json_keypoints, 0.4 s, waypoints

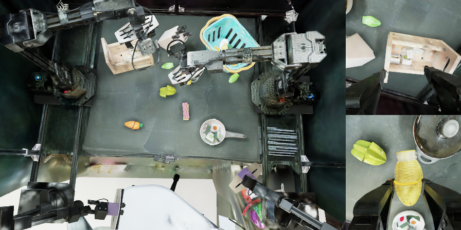R 12 -52 133, 10 3 -99, 51 -86 2, 33. L 118 139 232, 1 1 -100, -50 86 1, 56. Camera -317 -1 994, 20 0 -98, 4 -100 1
{"right": {"points": [0.3, -55.6, 252.1, -1.5, -29.1, 132.1, 25.5, -74.8, 133.4]}, "left": {"points": [117.6, 137.5, 351.9, 99.0, 171.6, 232.2, 137.4, 105.9, 231.7]}}

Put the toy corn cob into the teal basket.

{"right": {"points": [134.3, -151.3, 289.2, 125.7, -131.8, 169.2, 150.2, -166.8, 169.3]}, "left": {"points": [117.5, 137.7, 351.7, 98.7, 172.3, 232.0, 137.6, 105.4, 231.5]}}
